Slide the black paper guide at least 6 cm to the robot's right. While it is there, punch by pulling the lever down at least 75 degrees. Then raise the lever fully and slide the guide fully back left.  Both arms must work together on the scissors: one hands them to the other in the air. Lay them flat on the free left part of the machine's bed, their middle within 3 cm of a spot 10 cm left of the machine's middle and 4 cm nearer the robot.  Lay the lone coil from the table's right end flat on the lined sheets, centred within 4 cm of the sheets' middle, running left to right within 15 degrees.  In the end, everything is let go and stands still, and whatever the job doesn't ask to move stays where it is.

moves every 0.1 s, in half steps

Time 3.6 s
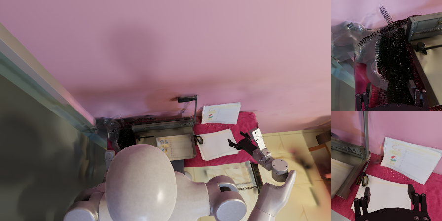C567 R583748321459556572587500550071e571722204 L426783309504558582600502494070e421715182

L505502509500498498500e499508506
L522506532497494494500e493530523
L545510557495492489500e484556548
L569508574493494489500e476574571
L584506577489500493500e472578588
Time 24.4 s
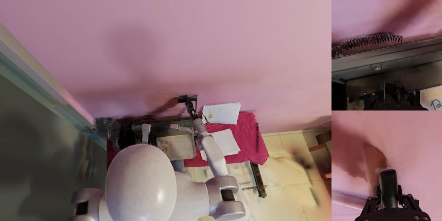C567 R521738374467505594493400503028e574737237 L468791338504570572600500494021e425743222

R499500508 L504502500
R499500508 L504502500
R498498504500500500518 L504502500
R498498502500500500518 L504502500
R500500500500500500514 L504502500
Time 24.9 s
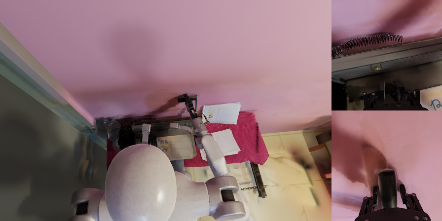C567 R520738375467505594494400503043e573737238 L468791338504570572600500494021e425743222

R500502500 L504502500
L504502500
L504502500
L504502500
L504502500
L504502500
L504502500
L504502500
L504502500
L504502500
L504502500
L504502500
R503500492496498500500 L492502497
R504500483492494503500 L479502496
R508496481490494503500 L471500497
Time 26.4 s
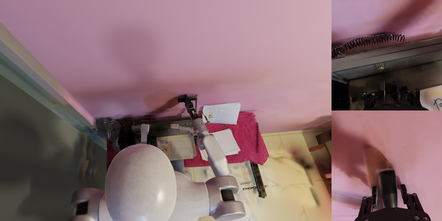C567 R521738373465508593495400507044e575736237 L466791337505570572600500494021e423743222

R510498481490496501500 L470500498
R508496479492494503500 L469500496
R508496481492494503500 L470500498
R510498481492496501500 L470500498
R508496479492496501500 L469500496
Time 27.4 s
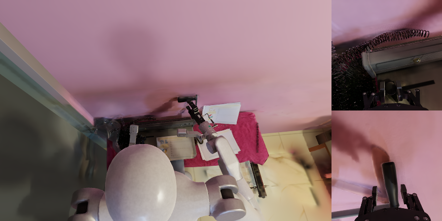C567 R524738364456521587498402522040e582730231 L452791336505570572600500494021e414740218

R502498496498500500471 L484500498
R500498498500500500480 L492500499
R500498500500500500495 L494500499
L494500499500498502515
L494502499500498502515
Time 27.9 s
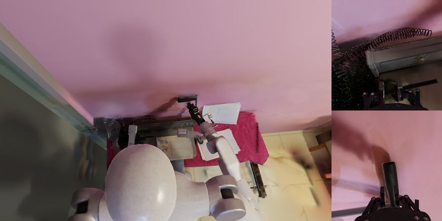C567 R524738363456521587498403523016e582730231 L450791336504570571600500494028e413740218

L496500500500500500510
hold
hold
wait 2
L503488494
L503478488
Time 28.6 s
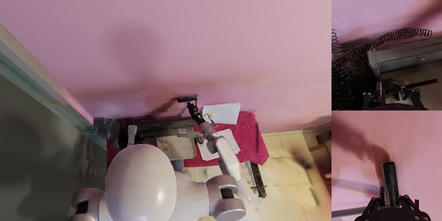C567 R524738363455521587498403523016e582730231 L450789335505570572600500494034e413739217

L502476484
L500478486
L500480486
L500482486
L501484488
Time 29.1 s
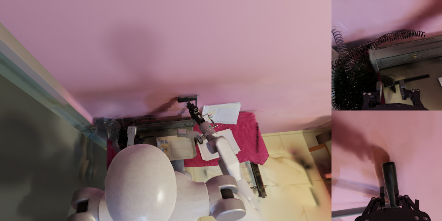C567 R524738363455521587498403523016e582730231 L451784332505570572600500494034e412738214

L501486490500500500493
L499488490500500500493
L499488490500500500495
L499490490
L499492490
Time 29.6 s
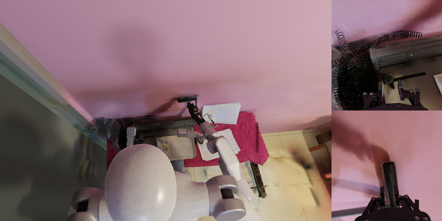C567 R524738363455521587498403523016e582730231 L451781330505569572600500494028e412737212

L499492492
L499492494
L499494494
L499494494
L499494494
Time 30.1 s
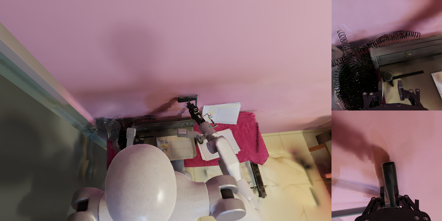C567 R524738363455521587498403523016e582730231 L451779328505569572600500494028e412737210

L499494494
L499494494
L499494494
L499494494
L499494492
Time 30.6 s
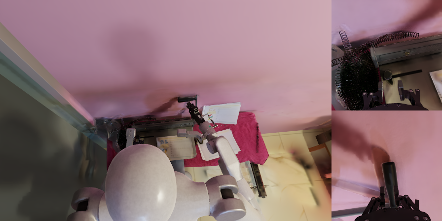C567 R524738363455521587498403523016e582730231 L451777327505569572600500494028e412736209

L499494492
L499494494
L500498496
hold
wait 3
R516516498493508507500e491502489
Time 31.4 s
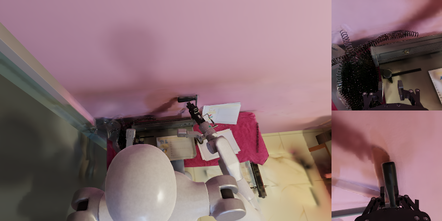C567 R524738363456521587499403524016e581730229 L451776326505570572600500494028e412736209

R549564486469530524500e469508463
R577626457439550544500e444510434
R577660418424556555500e428506418
R556654397428552553500e430498422
R526606416452534536500e449494446
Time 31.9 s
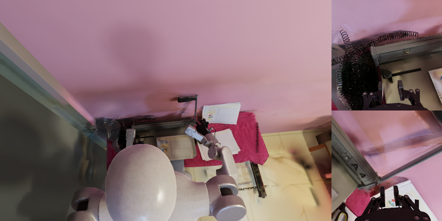C567 R540769348477555580550436558016e570731216 L451776326505570572600500494028e412736208

R507544459482512514500e477496475
R501510488496502502500
R500502496
hold
R500504498
hold
R504510498494504503500e498502502
R518530496485514512500e503504510
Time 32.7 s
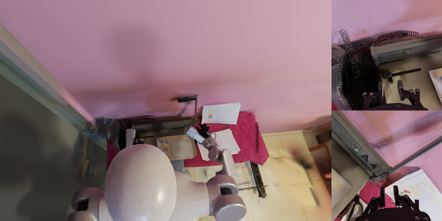C567 R541774345478560577557444560016e567731214 L451776326505570572600500494028e412736208

R533554492472526521500e508508517
R544572483463534525500e513510525
R539576473457536529500e513510529
R530572466453534532500e514510531
R520560465457530529500e514508531
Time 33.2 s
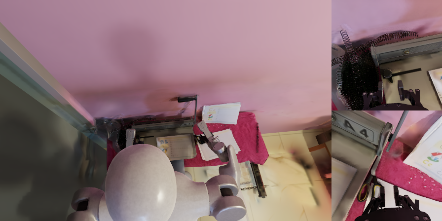C567 R549792336479580556584486552016e569733219 L451776326505570572600500494028e412736208

R511542473467522524500e511506525
R506524483480512515500e508504515
R506508497493506505500e505502507
hold
R504500502
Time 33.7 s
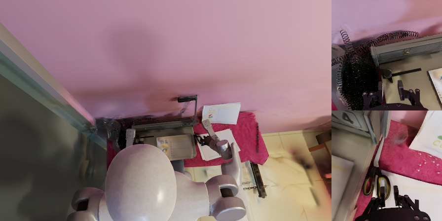C567 R550797333475585547589501546016e571734222 L451776326505570572600500494028e412736208

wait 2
R502504502
R500506502
R497508504
R495508505500498500500
R494508503
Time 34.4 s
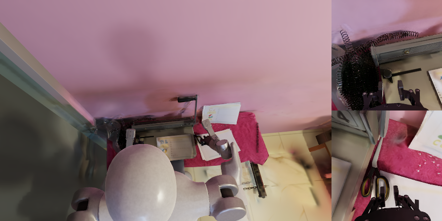C567 R550798334476585547589500545016e571734223 L451776326505570572600500494028e412736208

R496508502
R496508502
R496508502
R494508503502498500500
R494506501
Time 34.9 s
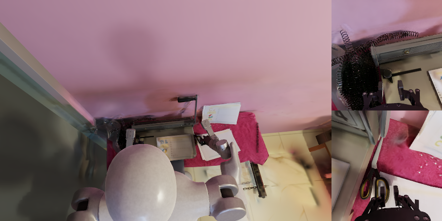C567 R550800334476585547589500546016e571735224 L451776326505570572600500494028e412736208

R496506500
R496508500
R496510500
R496510500
R496510500
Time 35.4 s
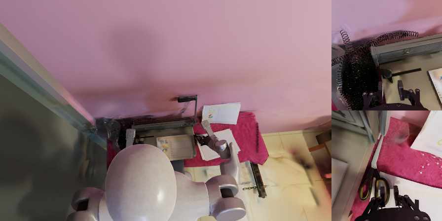C567 R550802335476585547589500546016e570735224 L451776326505570572600500494028e412736208

R496508500
R496508500
R496506502
R496508500
R496508500
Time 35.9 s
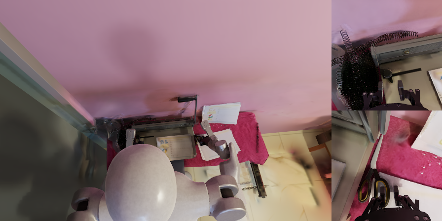C567 R549804335476585547589500546016e570735224 L451776326505570572600500494028e412736208

R496506498
hold
hold
hold
R498500500500498500483
R498500500500498500483
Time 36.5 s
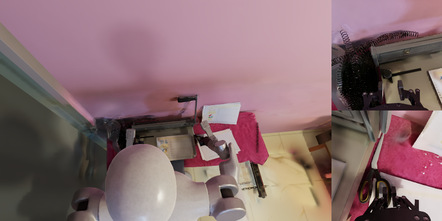C567 R549804335476585547589500547007e570735224 L451776326505570572600500494028e412736208

R500500500500500500492
R498500500500500500494
R498500500500500500494
R498500500500500500494
R502488500
R506478501
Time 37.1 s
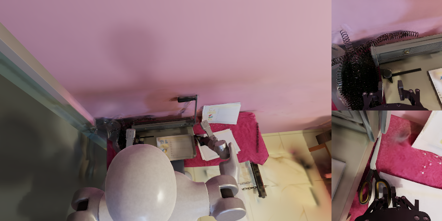C567 R549803335476585547589500546007e571734224 L451776326505570572600500494028e412736208

R521462489
R535454476
R546452450503486496494
R548448434507470493494
R554450425507464489494
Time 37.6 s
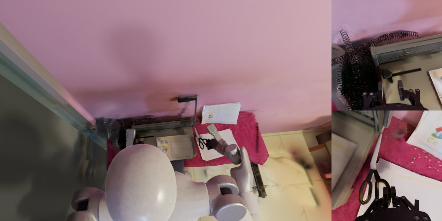C567 R557790325470583547581496559007e578725215 L451776326505570572600500494028e412736208

R552452425507464489494
R533474452503480494494
R518496480
R503500496
R504498500
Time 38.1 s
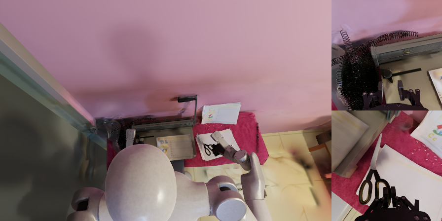C567 R562786318466583545573492568007e584716209 L451776326505570572600500494028e412736208

R504498502
R504498502
hold
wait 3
R485492510502494500494e505504509
R446476537512476503494e516512532
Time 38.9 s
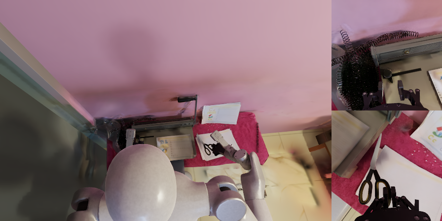C567 R560784319465582545570491571007e585716211 L451776326505570572600500494028e412736208

R397452563523452505494e530520563
R366430572530430502494e541522590
R357418563538416497494e549516611
R368418542539410489494e551502621
R397432516536408480494e551484623
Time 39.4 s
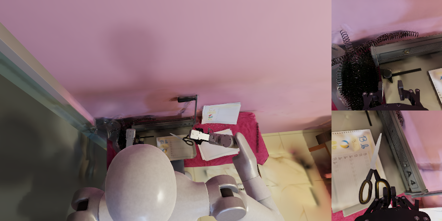C567 R526767330437572531508466594007e595719233 L451776326505570572600500494028e412736208

R432446502535412474494e548468617
R473464495530422468494e540458600
R505480493524438467494e532454579
R520488500517454472494e525458557
R518494502510474481494e514472535
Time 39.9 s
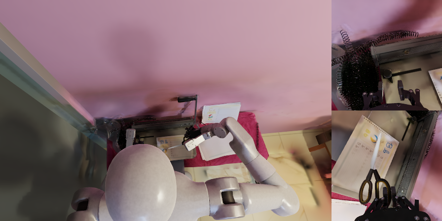C567 R521761327444582510447455572007e604710254 L451776326505570572600500494028e412736209

R511496507505492491494e506488513
hold
hold
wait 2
L513494507504504502500e499502506
L547478519511516505500e493510523
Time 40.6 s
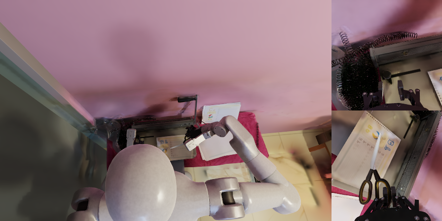C567 R522761328446583510445455570007e605709255 L453775327506568573600501491028e411736210

L592460529519534508500e483516546
L622446530525546511500e476518565
L635444520530552515500e473516574
L633448504530554517500e471512576
L618460490528550517500e472506572
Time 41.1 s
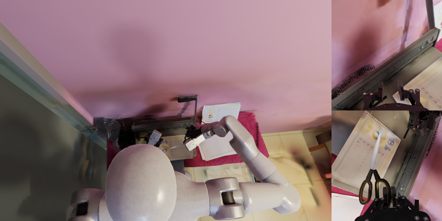C567 R522761328446583510445455570007e605709255 L484762331531551580586520453028e406739225

L589472485522538516500e479502559
L555486487514524512500e489502540
L524494495507510505500e496500517
L504502500
hold
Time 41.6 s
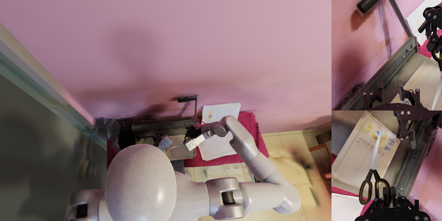C567 R522761328446583510445455570007e605708256 L494759329540547579577529444028e403740233

hold
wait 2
R499500506 L511500493505508505500
R499500510 L520498485509518511500
R497500512e510476517 L524498481510520513500
R497500512e515468520 L522498483512520513500
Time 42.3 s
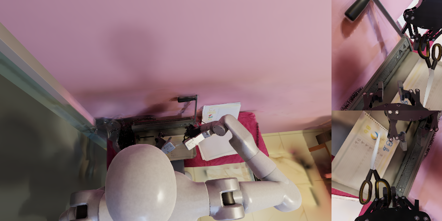C567 R521761329445583510445455570007e605707258 L497759326545545577568539438028e400738236

R506500515 L524498483512520513500
R502498516 L522500485512520513500
R500498514 L522502485512520513500
R497498512e506482515 L521504489511518511500
R497498510e508476517 L521504491509516511500
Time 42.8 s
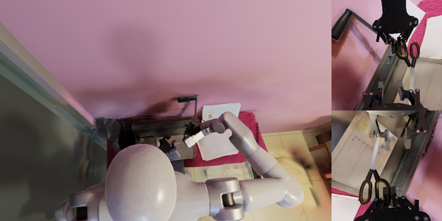C567 R521761332446583510444456570007e606705261 L503759322553543573552552432028e395736243

R504498514 L515504492507512509500
R499498512 L513504494507510507500
R499500508 L514508496505512507500
R499500506e505486507 L514506496505512507500
R499500506e505482509 L512504499507510507500
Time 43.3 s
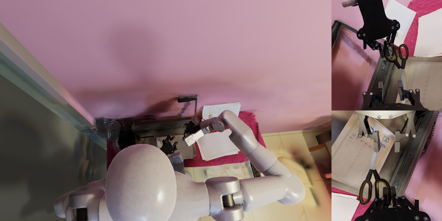C567 R521761333446583510444456570007e606703263 L507761321558543570541559430028e394735249

R503498510 L512506497505508505500
R501498508 L510506497504508503500
R499498506 L508502497504506503500
R497500504 L506504499502504504500
R497500504e503488506 L508504499502506504500
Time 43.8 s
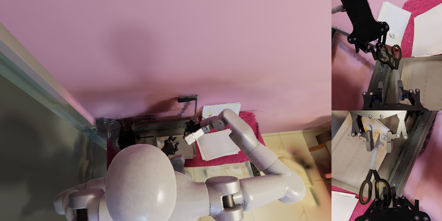C567 R521761335446584510444456570007e606702264 L509762320560542568535563430028e394735251

R498500504e505486507 L510502499504506503500
R503498508 L510502499504506503500
R501498506 L510504497502506504500
R499498506 L510502499502506504500
R498500504 L510502499502506504500
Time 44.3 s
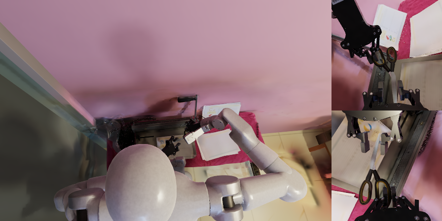C567 R522761336446584510444456570007e607700266 L511763320562543566529566431028e394734254

R498500504 L510502499504506503500
R498500504e503490506 L510502499504506503500
R497500504e503488506 L510502497502506504500
R501498506 L508500499
R500496504 L504500500
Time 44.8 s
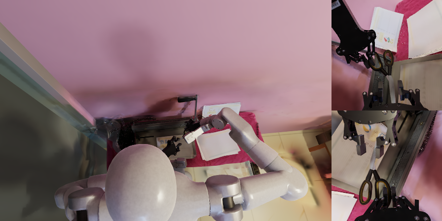C567 R521761336446584510444456570007e607699267 L512764320563543565524568431028e394734257

hold
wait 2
L507508509
L510514515
L508514517500498500500
L506510515
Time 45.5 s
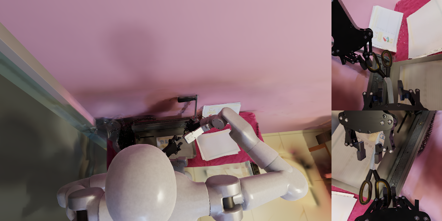C567 R521761336446584510444456570007e607699267 L514767322563543565524568431028e396735257

L506508513500496500500
L506508513
L505506511
L503506512
L503506512500498500500
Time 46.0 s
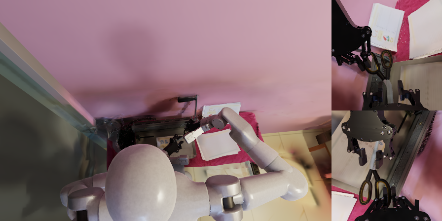C567 R521761336446584510445456570007e607699267 L515769324562543566525568431028e399736258

L503504508500498500472
L500500504500498500472
L500502500498500500484
L500502498498500500486
L500502498498500500486
L500502498498500500486
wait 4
R500500502500500500514
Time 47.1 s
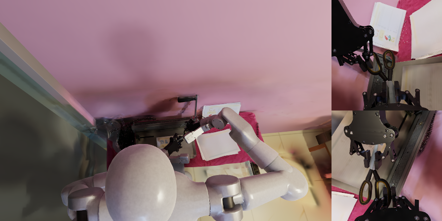C567 R521761336446583510445456570007e607699267 L515769326561543566526569432014e399736258

R500500502500500500510
R500500502500500500507
hold
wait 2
R505486487
R511472476
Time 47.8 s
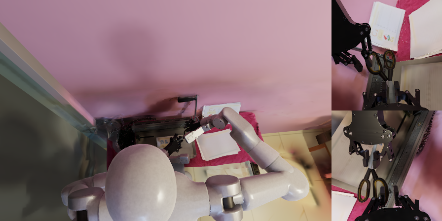C567 R522758335445583510445455570016e608696266 L515769325561544566525568431014e399736258

R525444471
R537424469
R528422483498516500522
R513432494496530502522
R507466493496518500514
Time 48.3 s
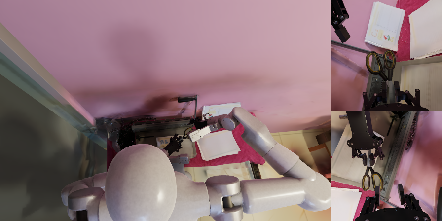C567 R526741332445582516455455577035e613678259 L515769325561543566525568431014e399736258

R505494493
R499502494
R499502494
R498502496
R498502496
R500502496
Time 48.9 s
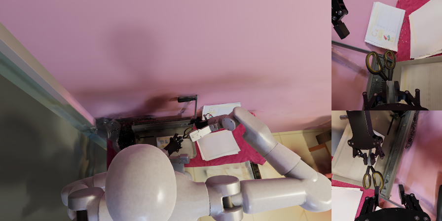C567 R526740331445582516456456578036e613677259 L515769325561543566525568431014e399736258

hold
hold
hold
hold
R499500508500504504500e500500500
R496498531496520515500e500508500
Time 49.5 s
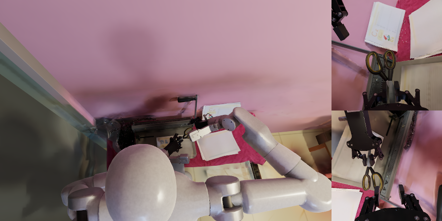C567 R526740333443581517460455580036e613677259 L515769325561543566525568431014e399736258

R504498566489540527500e498522502
R524506598486558538500e496538500
R557520624483576542500e495548493
R606552628473594544500e494554485
R664584621469606542500e493558473
